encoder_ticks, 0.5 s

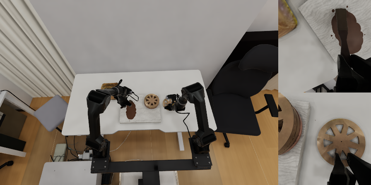R joints 21 132 -41 15 -26 0, 332 -206 33, 43 6 -90, 10 -99 -1, 22. L joints -24 116 -62 4 38 6, 316 175 127, -1 1 -100, -55 -84 0, 19. Camera -189 45 1166, 51 1 -86, -3 -100 -3
2284,3552,1587,2213,1750,2044,22,1778,3372,1338,2093,2479,2121,19

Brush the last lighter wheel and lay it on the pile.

2314,3540,1574,2345,1773,2011,21,1778,3372,1338,2093,2479,2121,0
